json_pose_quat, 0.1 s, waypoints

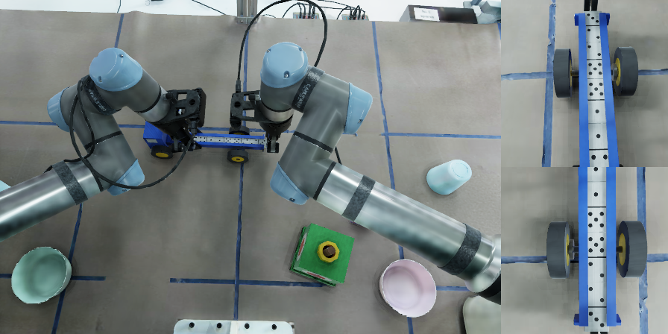R 545 -76 54, 1 0 -100, 100 -3 1, 4. L 549 115 42, 0 -34 -94, -100 1 -1, 33. Camera 195 -22 807, 35 0 -94, 2 -100 1
{"right": {"position": [0.545, -0.076, 0.054], "rotation": [0.004, 0.717, 0.697, 0.002], "gripper": 0.004}, "left": {"position": [0.549, 0.115, 0.042], "rotation": [0.122, 0.691, -0.701, 0.126], "gripper": 0.033}}

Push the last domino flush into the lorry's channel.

{"right": {"position": [0.545, -0.071, 0.054], "rotation": [0.001, 0.719, 0.695, 0.000]}, "left": {"rotation": [0.121, 0.691, -0.701, 0.126], "gripper": 0.000}}
